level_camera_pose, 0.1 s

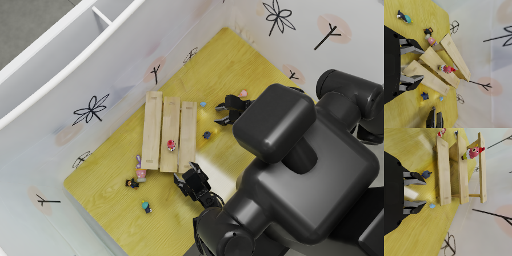R 100 1266 340, -72 69 8, 11 0 99, 44. L -34 1204 116, -47 62 62, 80 0 60, 61. Camera 1349, 0 98 22, 100 0 0
R525817335428569508511500599044 L492801279453562562580500560061

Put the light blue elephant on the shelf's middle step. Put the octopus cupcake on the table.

R525817342427568510513500599045 L490796285452562562579500561062
